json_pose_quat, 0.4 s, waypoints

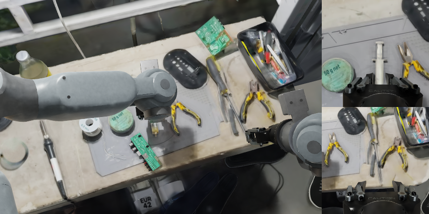R 411 -192 128, 36 10 -93, 28 -96 0, 62. L 477 86 17, 17 4 -98, 20 -98 0, 29. Camera 121 43 965, 38 2 -93, 6 -100 0
{"right": {"position": [0.411, -0.192, 0.128], "rotation": [0.026, -0.972, -0.136, -0.188], "gripper": 0.062}, "left": {"position": [0.477, 0.086, 0.017], "rotation": [0.009, -0.991, -0.103, -0.087], "gripper": 0.029}}

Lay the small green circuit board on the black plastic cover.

{"right": {"rotation": [0.025, -0.972, -0.137, -0.188]}, "left": {"position": [0.476, 0.088, 0.016], "rotation": [0.009, -0.991, -0.105, -0.087], "gripper": 0.044}}
